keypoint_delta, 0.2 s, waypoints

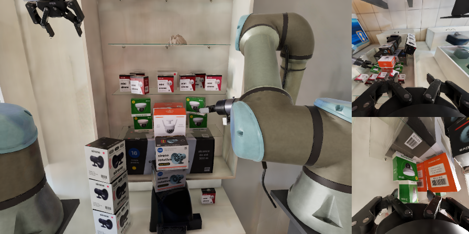R 144 261 1080, -66 24 72, -74 0 -68, 88. L -358 -77 717, 4 82 57, -100 5 0, 87. Camera 856, 0 27 96, 100 0 0

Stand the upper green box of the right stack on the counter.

R486503514500500500500500500 L517549534516479537524474514
